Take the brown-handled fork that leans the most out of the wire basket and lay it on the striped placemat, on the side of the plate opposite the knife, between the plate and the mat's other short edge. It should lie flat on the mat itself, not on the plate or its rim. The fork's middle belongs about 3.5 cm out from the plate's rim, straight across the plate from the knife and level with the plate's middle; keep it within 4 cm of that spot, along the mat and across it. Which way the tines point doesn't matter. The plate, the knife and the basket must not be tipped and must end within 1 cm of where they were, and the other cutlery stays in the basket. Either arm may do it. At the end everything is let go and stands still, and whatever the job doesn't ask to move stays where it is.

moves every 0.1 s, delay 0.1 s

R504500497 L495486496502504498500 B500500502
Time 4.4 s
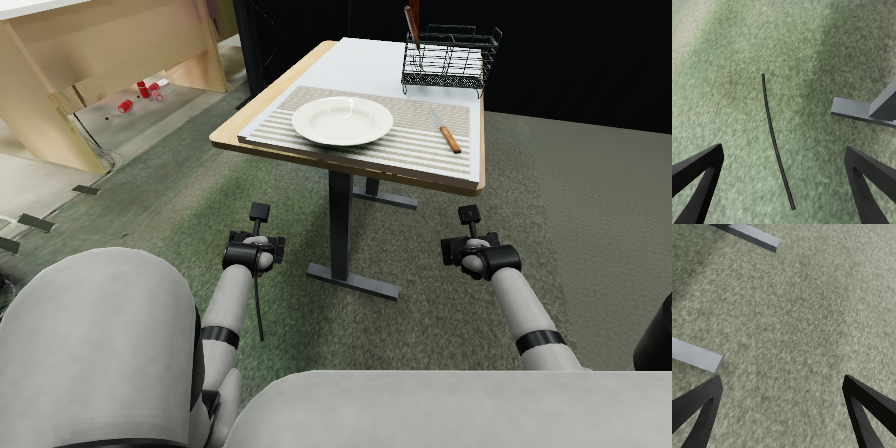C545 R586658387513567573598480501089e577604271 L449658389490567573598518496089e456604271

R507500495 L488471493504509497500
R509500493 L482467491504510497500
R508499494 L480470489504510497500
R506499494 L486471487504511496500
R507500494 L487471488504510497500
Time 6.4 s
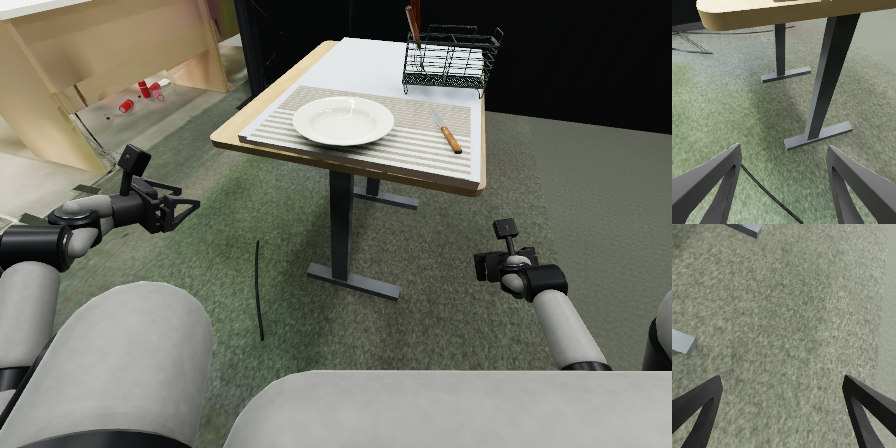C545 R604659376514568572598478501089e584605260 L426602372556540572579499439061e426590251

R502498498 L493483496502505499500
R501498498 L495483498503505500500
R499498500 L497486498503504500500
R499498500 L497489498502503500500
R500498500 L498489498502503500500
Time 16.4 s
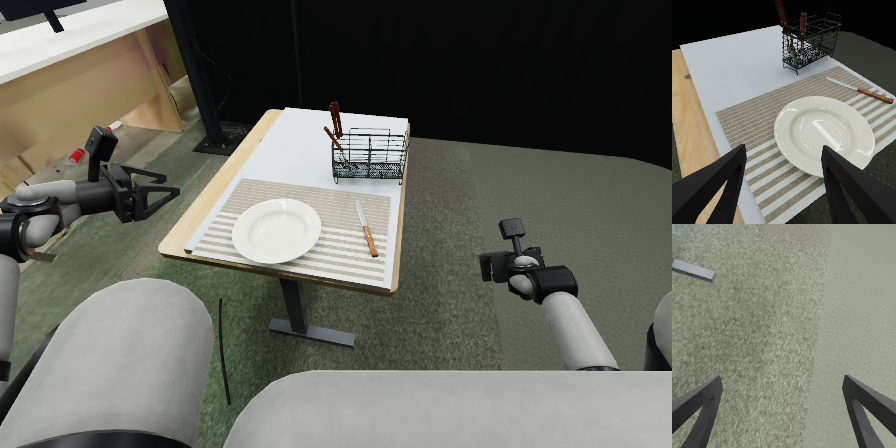C546 R605655371513567573598480502089e585602254 L422588364566534567572500430055e423584247

B514486492
B514486491
B514486491
B514486491
B514487492
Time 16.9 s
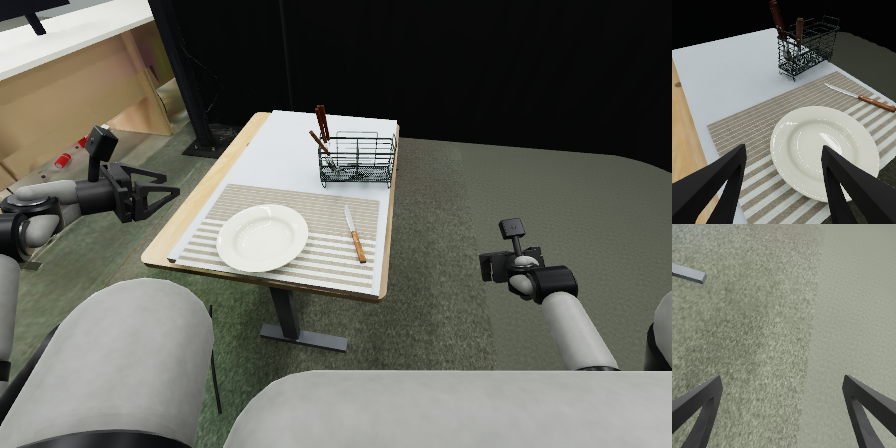C546 R606656370513567573598480501089e585604254 L422590365566534567571500430055e422585248

B514487492
B514487491
B514487491
B514486491
B514486492
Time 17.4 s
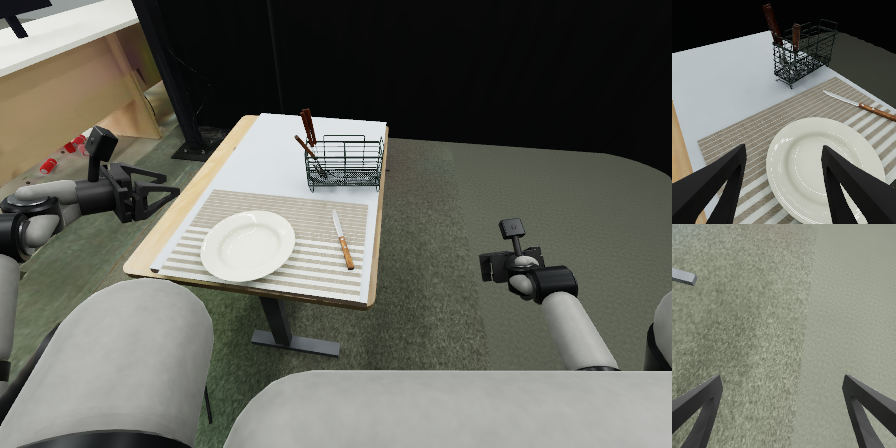C546 R608658370513567573598480501089e587605253 L424591365566534567571500430055e424587248

B514486492
B515487492
B515487491
B515487491
B514486491
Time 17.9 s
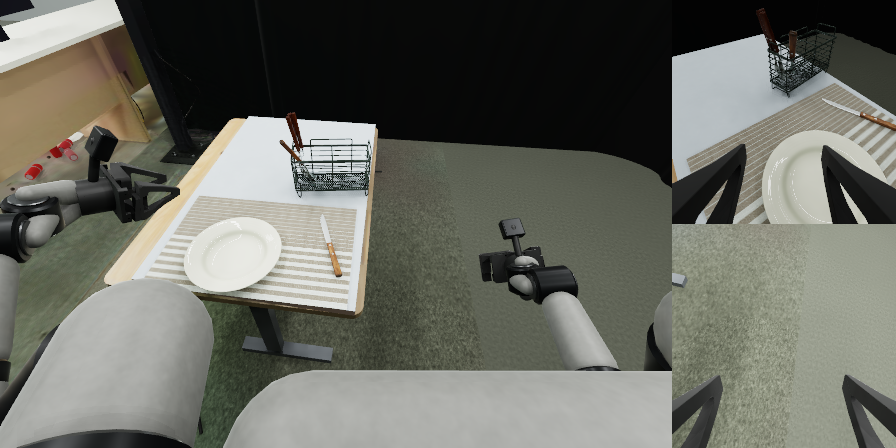C546 R603658367513567573598480501089e581605251 L419591362566534567571500430055e419586245

B514486491
B514486492
B514487492
B514487491
B514487491
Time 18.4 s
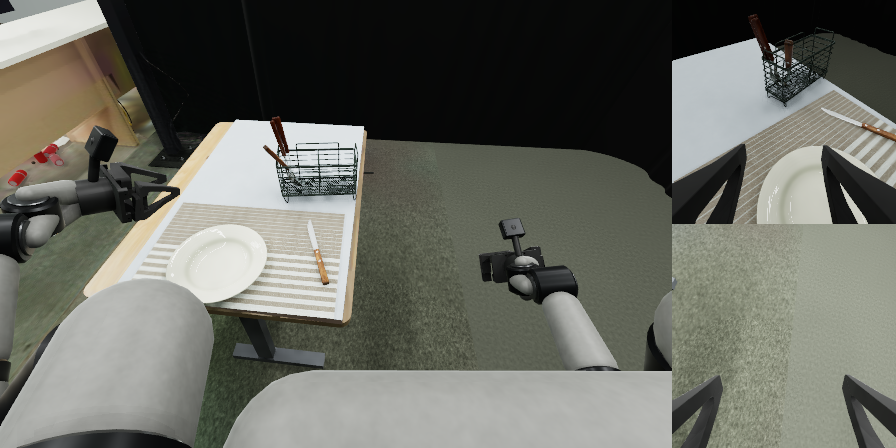C546 R606656369514567573598480500089e584603253 L422589366567534566571500429055e422585249

B514487491
B514486491
B514486492
B511490494
B507494497
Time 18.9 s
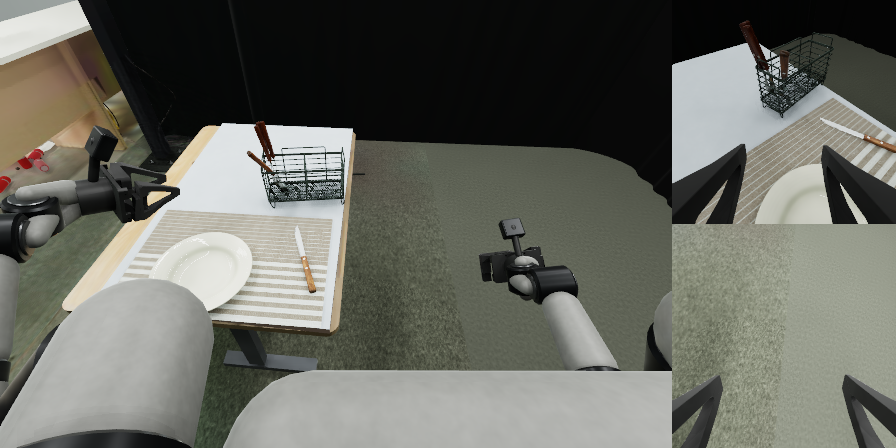C546 R606657368514567573598480500089e584605252 L423591365567534566571500429055e421586248

hold
hold
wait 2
L508495508495501507500
L516492515490501513500
L520485520489502517500
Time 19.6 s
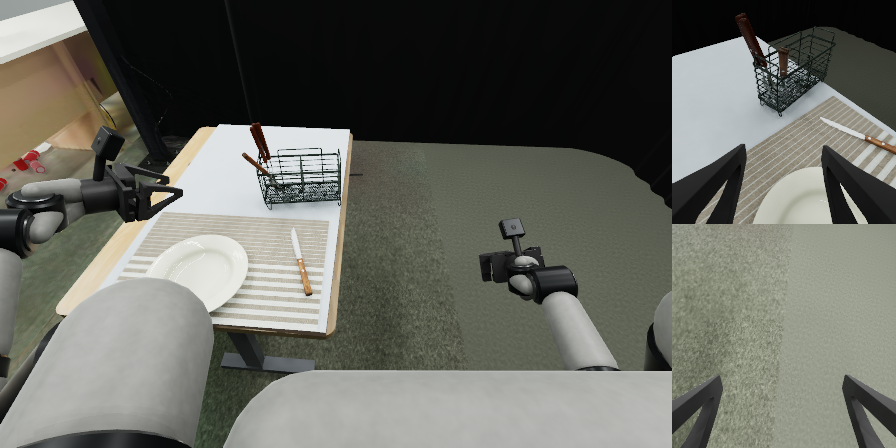C546 R600658369514567573598480500089e578606253 L420593368564544563570498429055e414583252

L517482521490502518500
L517486520489502517500
L517485520489502517500
L515481521490501518500
L513478522491501518500
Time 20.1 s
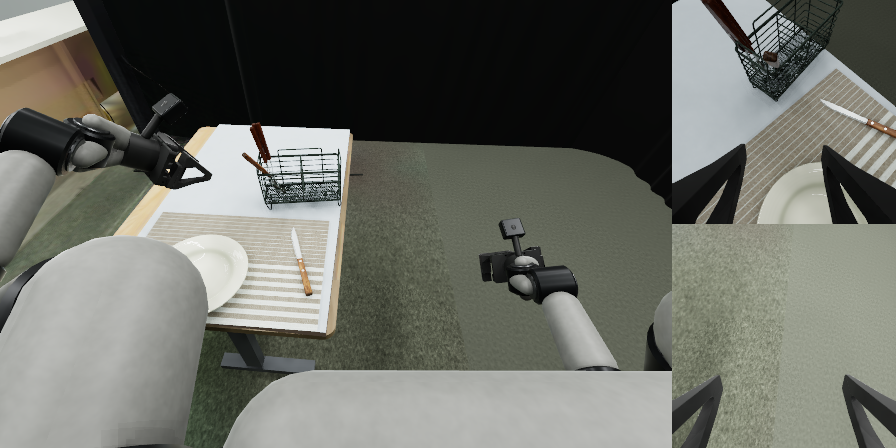C546 R601658369514567573598480500089e578606253 L431591376552570549567502426055e408565265

L512477522491500517500
L514476522491501516500
L521478523491502515500
L523482523491502514500
L524486522491502513500
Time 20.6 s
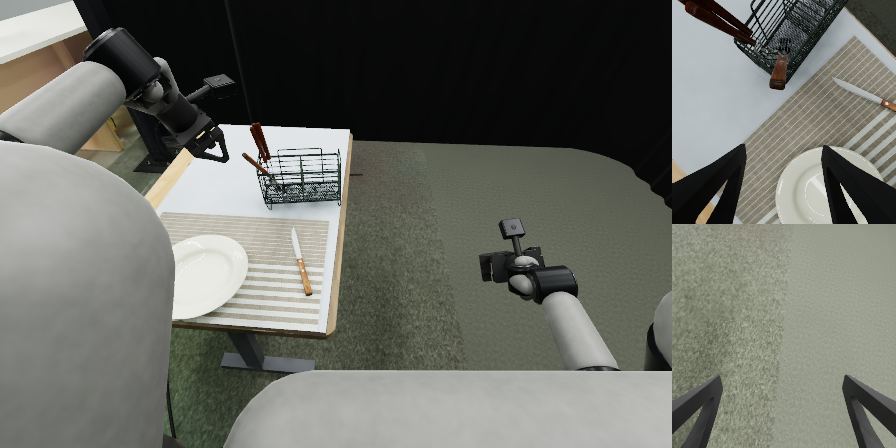C546 R601658369514567573598480500089e578606253 L438587386524592530564509423055e416545286

L522489518492502511500
L518491514494501508500
L513497510496501505500
L509503507497500503500
L507506504497500503500
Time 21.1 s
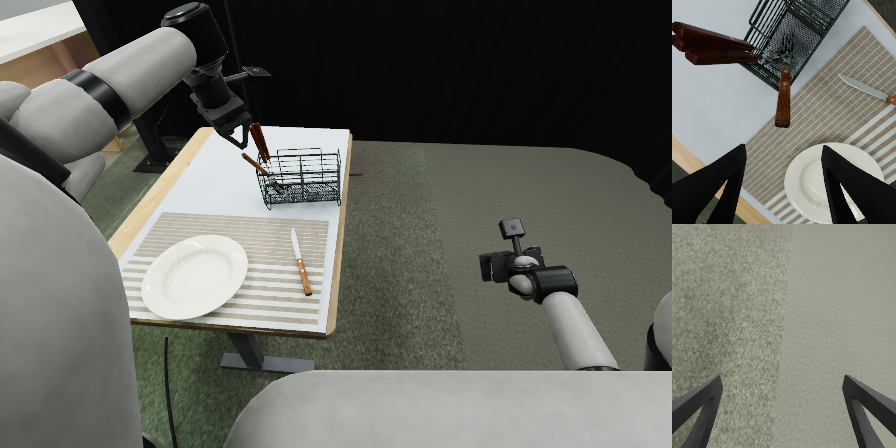C546 R601658369514567573598480500089e578606253 L444585393511597522561511422055e428537297

L506506503497501502500
L506503503498501501500
L505502503498501502500
L506504503498501502500
L506504502
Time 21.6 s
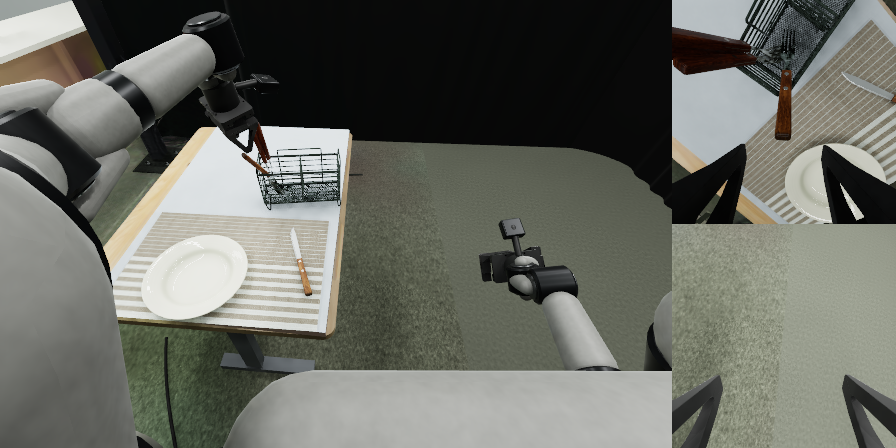C546 R601658369514567573598480500089e578606253 L446589394506598518561511421055e432537300

L504501501e506493503
Le504492502
L500497501
L501496502
L501497501
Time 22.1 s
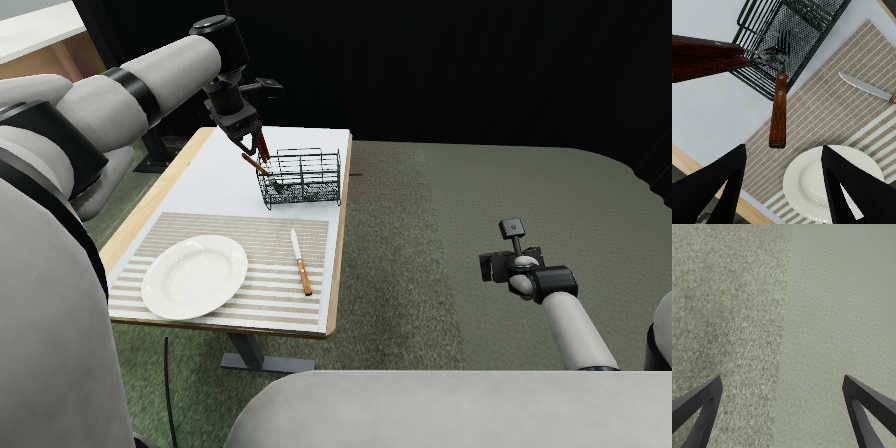C546 R601658369514567573598480500089e578606253 L447590394506598516560509421055e434536301

L501498501
L501498501
L501498501
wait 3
L498510503498501501494
L497522507496502502494
L500526505496502501488
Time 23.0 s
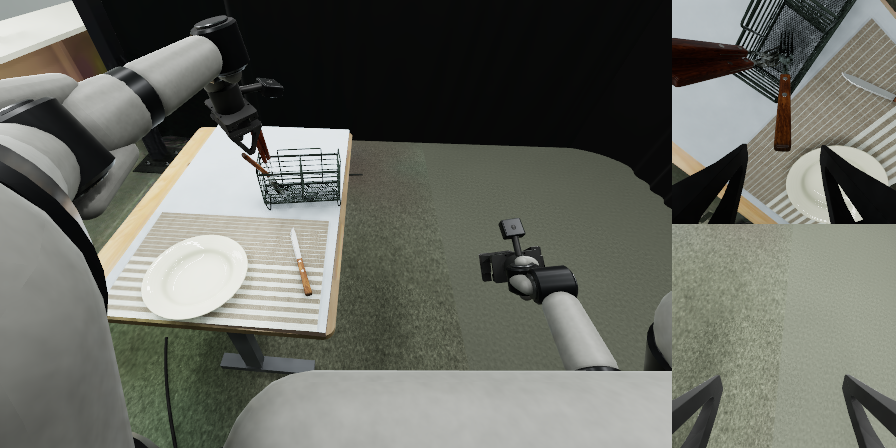C546 R601658369514567573598480500089e578606253 L445593397504599516559510420050e436536302

L505526502498501499489
L504519501499500499488
L501513501499500500493
L500508500500500500494
L500504500
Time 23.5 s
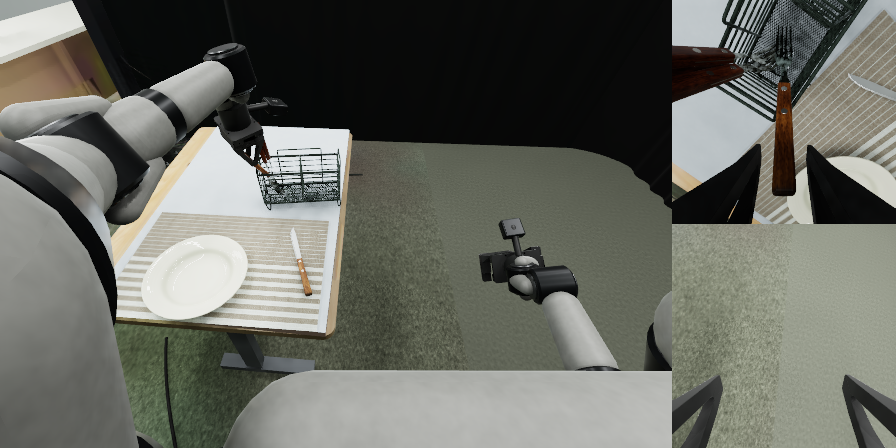C546 R601658369514567573598480500089e578606253 L447601397505599513558508419032e440540305

L499503499500499500488
L499501499499499500488
L499500499499500500488
L501500499500500499489
L500500499500500499491
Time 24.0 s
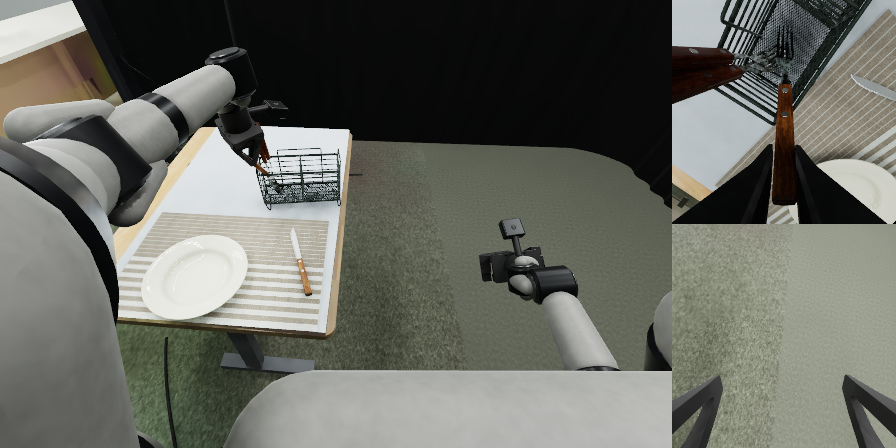C546 R601658369514567573598480500089e578606253 L447602397504599513558508419015e440541305

L499500499499500500492
L499500499499499500495
L499499499500500500495
L499494499500500500504
L499489499
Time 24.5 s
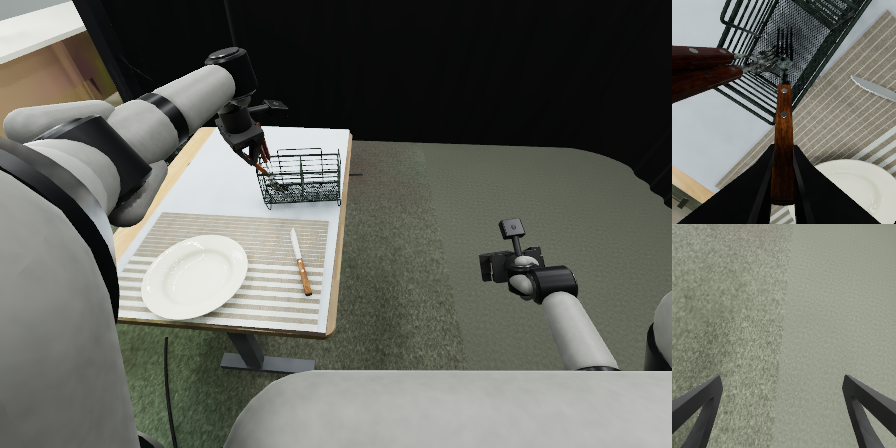C546 R601658369514567573598480500089e578606253 L447602398505599514558508419013e439540304

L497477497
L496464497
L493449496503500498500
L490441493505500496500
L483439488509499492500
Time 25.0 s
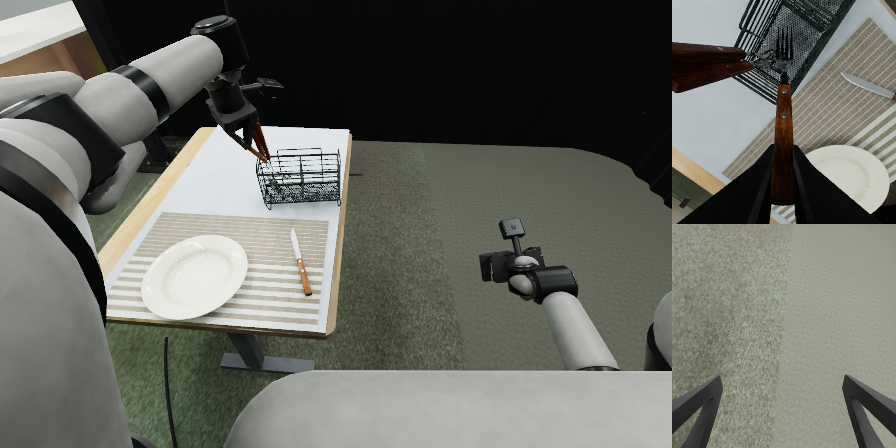C546 R601658369514567573598480500089e578606253 L447588396507599515558508419012e436534302

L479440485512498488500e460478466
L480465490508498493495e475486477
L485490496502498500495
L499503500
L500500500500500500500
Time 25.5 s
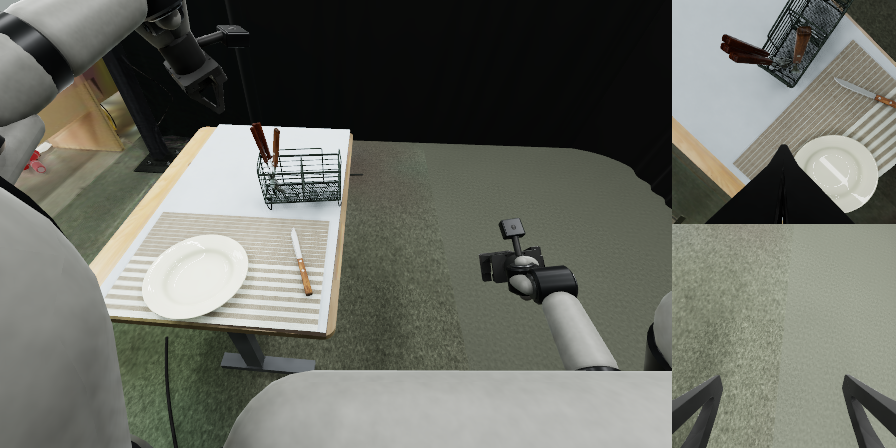C546 R601658369514567573598480500089e578606253 L441569392519595526560510421000e424527293

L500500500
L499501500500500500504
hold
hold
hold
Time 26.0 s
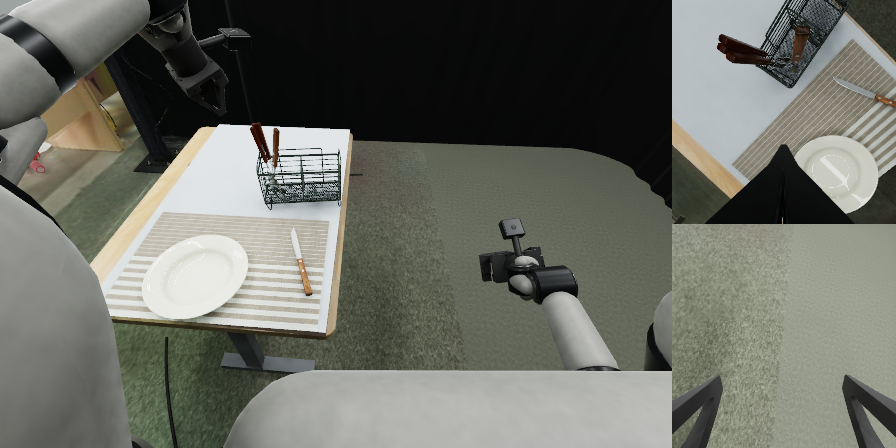C546 R601658369514567573598480500089e578606253 L441570392519595526560510421000e424528292

L503503501505501494514
L505507502509502488509
L500513500510502486512
L498517499509501486506
L499517499509502486511
L502515500510502485508
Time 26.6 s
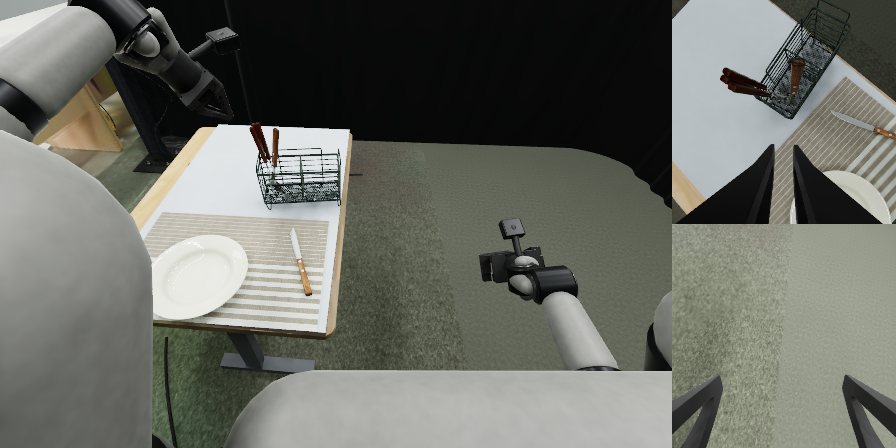C546 R601658369514567573598480500089e578606253 L444572394543580541559510420017e416539286

L502515500510502485513
L501516499510502486509
L502515499510502486513
L503514499510502485509
L504515500510502485512
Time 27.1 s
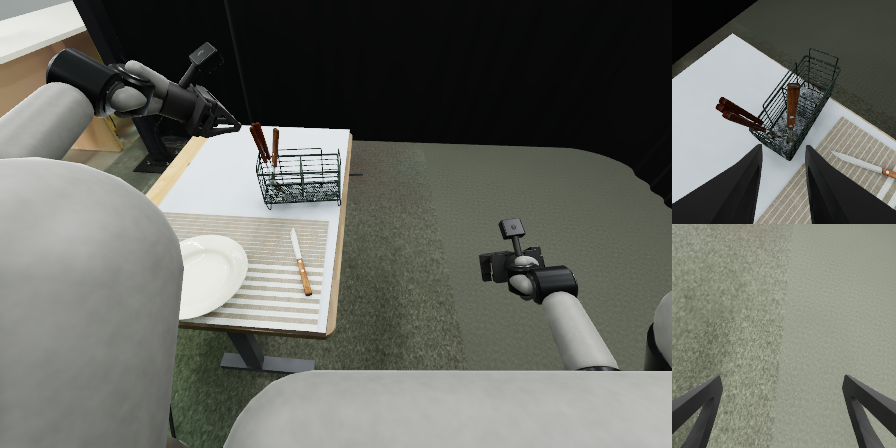C546 R601658369514567573598480500089e578606253 L445577394562559552559510420033e411552280

L505516500510502485508
L508518502510502485506
L508520504509502486500
L507516503505501490500
L508510503503501493500
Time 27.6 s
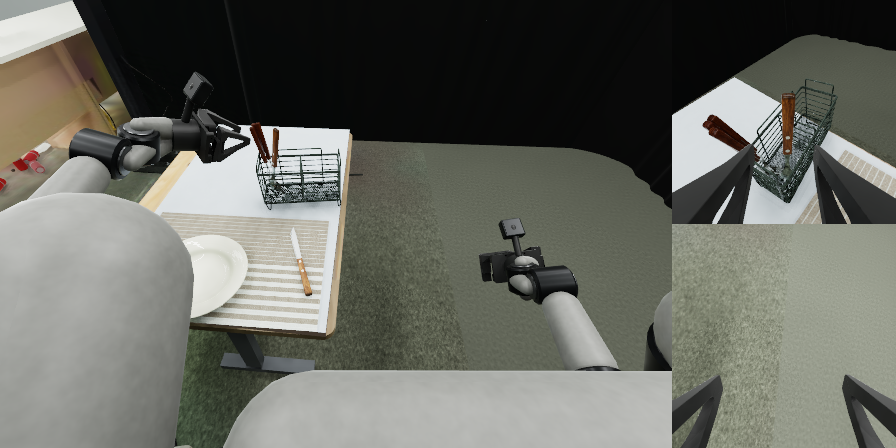C546 R601658369514567573598480500089e578606253 L448584395575533558558510419043e413566276

L508503505504501495500
L508503505503501496500
L507504503502501497500
L507504503502501498500
L507505503501501498500
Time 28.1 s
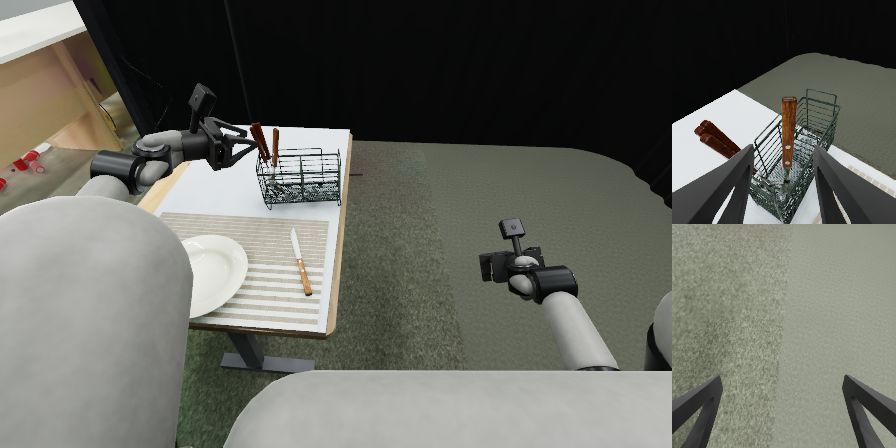C546 R601658369514567573598480500089e578606253 L451586398577523560559511420043e417572278

L508506502501502497500
L507504502501502498500
L505502501
L504500500
L502498500
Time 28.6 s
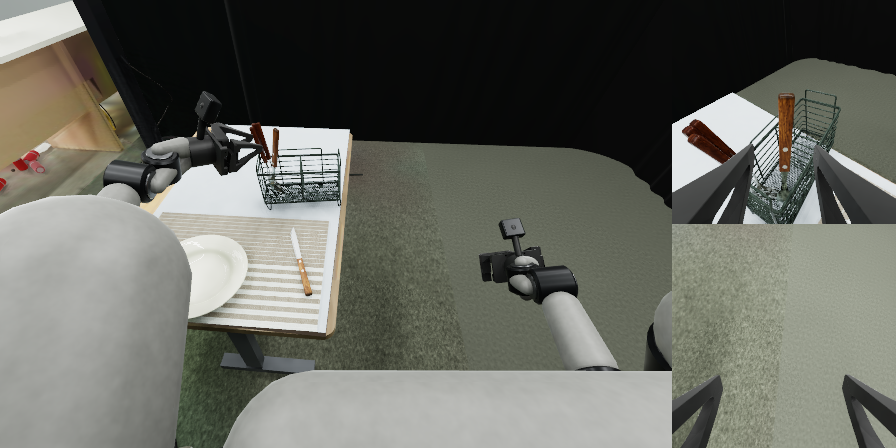C546 R601658369514567573598480500089e578606253 L452589399578521559559510420043e419574279

L502498500
L502498500
L502498500
hold
hold
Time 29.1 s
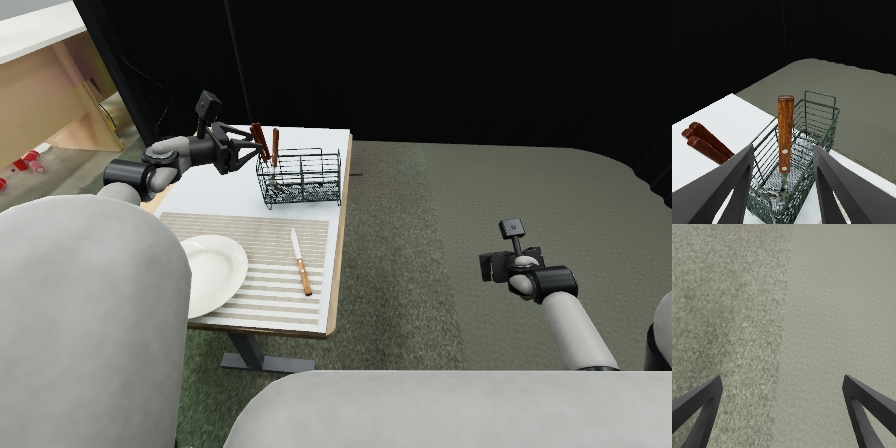C546 R601658369514567573598480500089e578606253 L453589399578521559558510419043e420574279

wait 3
L511503508501499499496
L523507516502498499500
L526507517502499498491
L520502516501499499494
L510498513501498500493
L507496511
